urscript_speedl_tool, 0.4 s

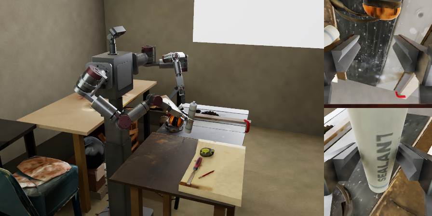R 198 753 1848, 77 53 36, 29 21 -93, 49. L 167 707 2067, 19 96 -22, 19 18 96, 49. Camera 901, 0 34 94, 100 0 0

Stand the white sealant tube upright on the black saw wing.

speedl(in_tool([0.012, -0.078, 0.120, -0.01, 0.15, -0.52]), a=5) # right
rq_move(236) # right
speedl(in_tool([0.000, 0.000, 0.000, 0.00, 0.00, 0.00]), a=5) # left
rq_move(102) # left
